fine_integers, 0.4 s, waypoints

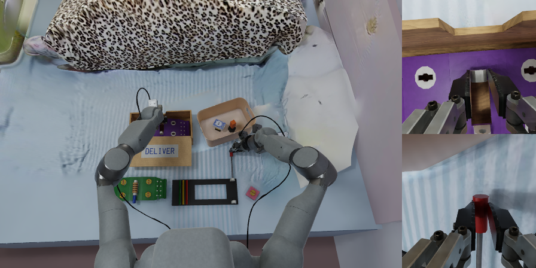R 561 -190 28, 10 42 -90, -2 -91 -42, 17. L 737 186 51, 34 -1 -94, 1 -100 1, 18. Camera 55 -22 1418, 40 -1 -91, -3 -100 -1
56090,-19012,2848,-27025,587,-1226,1690,73710,18595,5149,30874,205,5373,1845

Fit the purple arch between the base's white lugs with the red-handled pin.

56112,-19018,2853,-27022,596,-1229,0,74020,18674,17288,30851,76,5423,0
